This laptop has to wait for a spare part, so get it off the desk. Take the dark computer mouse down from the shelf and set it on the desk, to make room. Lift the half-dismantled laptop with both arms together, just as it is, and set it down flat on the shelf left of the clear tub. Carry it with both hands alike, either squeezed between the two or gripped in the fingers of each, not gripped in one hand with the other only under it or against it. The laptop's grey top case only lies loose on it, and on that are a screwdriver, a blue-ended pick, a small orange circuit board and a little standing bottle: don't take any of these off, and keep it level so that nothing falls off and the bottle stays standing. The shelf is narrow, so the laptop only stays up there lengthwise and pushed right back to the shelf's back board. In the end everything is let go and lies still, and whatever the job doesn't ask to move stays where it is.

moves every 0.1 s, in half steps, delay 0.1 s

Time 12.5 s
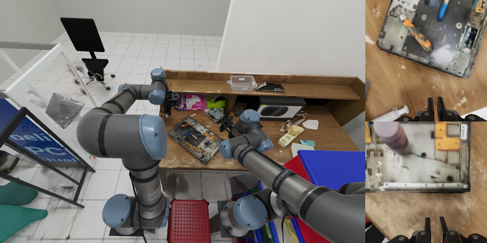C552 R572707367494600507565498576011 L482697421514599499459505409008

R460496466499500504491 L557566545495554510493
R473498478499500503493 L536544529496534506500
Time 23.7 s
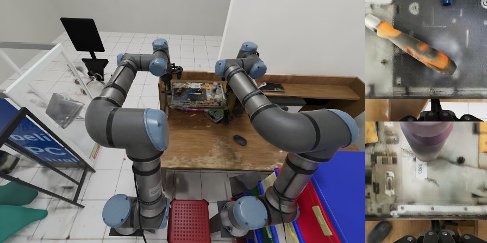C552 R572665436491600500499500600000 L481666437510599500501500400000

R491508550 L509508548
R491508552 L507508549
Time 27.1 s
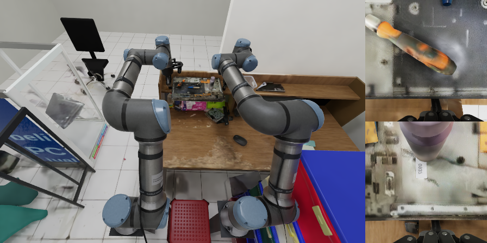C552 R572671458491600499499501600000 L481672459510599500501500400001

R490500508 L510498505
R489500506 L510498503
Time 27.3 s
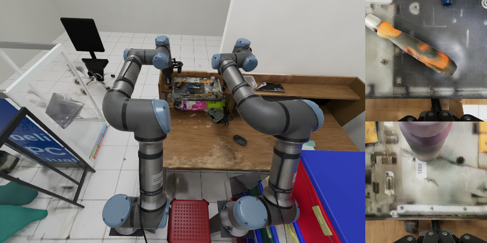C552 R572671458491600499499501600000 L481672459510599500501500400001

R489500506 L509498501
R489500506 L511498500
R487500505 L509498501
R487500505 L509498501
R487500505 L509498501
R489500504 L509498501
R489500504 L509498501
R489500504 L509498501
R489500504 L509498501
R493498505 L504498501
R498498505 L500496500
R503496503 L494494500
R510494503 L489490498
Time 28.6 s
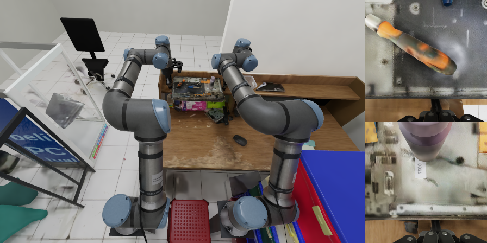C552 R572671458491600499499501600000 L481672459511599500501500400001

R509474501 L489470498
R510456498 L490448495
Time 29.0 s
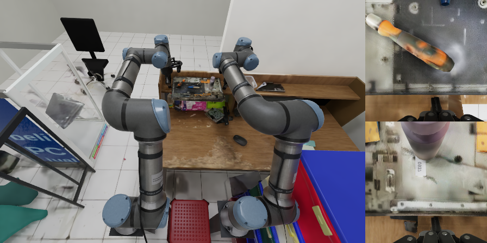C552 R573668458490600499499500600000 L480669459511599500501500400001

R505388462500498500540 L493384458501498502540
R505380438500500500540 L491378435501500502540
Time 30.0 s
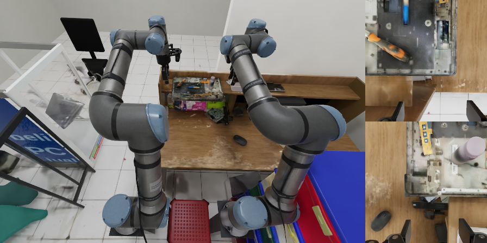C552 R574642442490600499498500600076 L479644443511599500501500400087

R501496496500500500511 L498494494
L499496498
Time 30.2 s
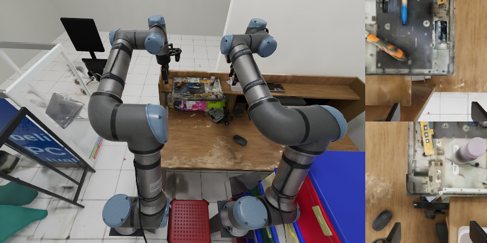C552 R574642442490600499498500600086 L479643442511599500501500400088

hold
hold
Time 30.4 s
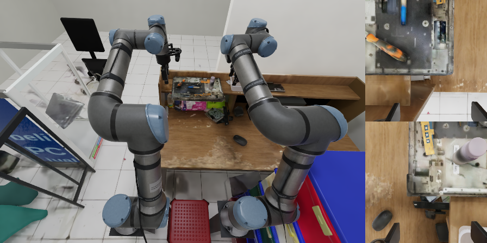C552 R574642441490600499498500600087 L479643442511599500501500400088

hold
hold
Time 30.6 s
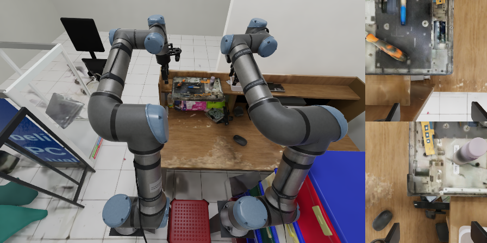C552 R574642441490600499498500600087 L479643442511599500501500400088

hold
hold
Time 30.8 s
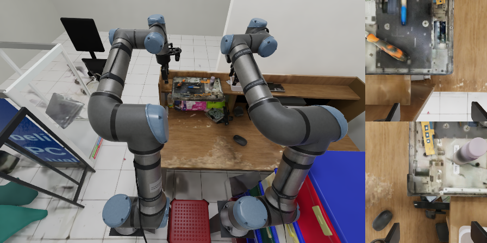C552 R574642441490600499498500600087 L478643442511599500501500400088

hold
hold
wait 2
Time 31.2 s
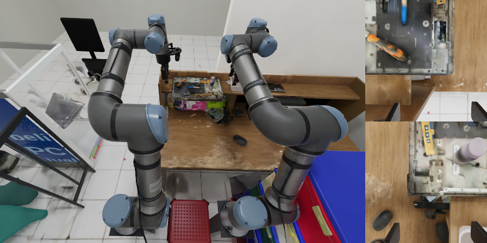C552 R574642441490600499498500600087 L478643442511599500501500400088

hold
hold
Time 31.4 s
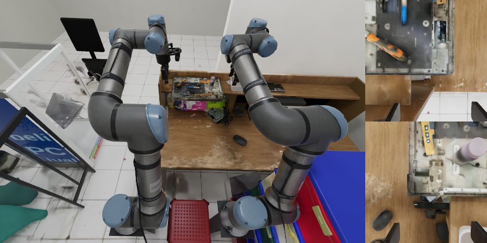C552 R574642441490600499498500600087 L478643442511599500501500400088

hold
hold
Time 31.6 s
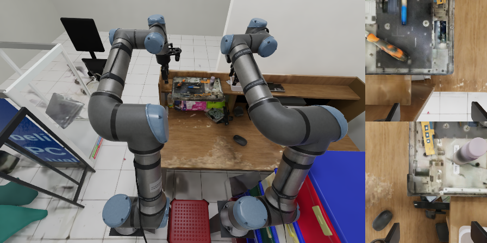C552 R574642441490600499498500600087 L478643442511599500501500400088

hold
hold
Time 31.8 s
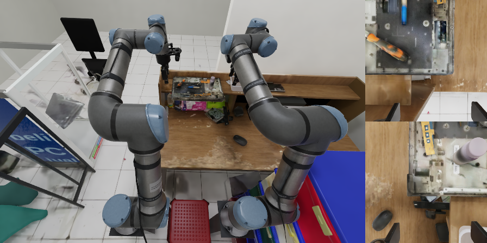C552 R574642441490600499498500600087 L478643442511599500501500400088

hold
hold
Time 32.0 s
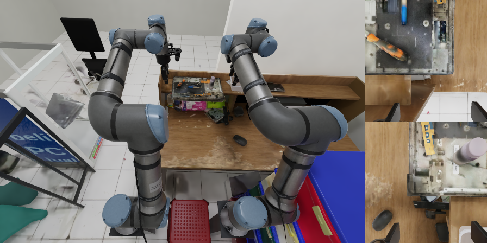C552 R574642441490600499498500600087 L478643442511599500501500400088

hold
hold
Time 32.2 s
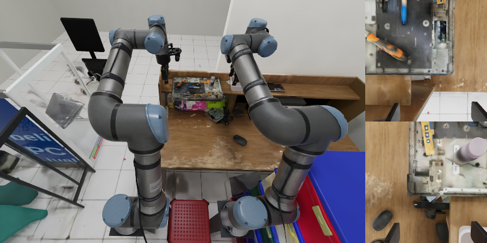C552 R574642441490600499498500600087 L478643442511599500501500400088

hold
hold
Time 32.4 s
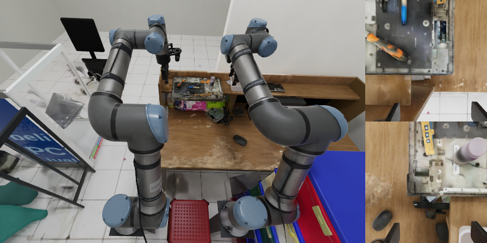C552 R574642441490600499498500600087 L478643442511599500501500400088

done
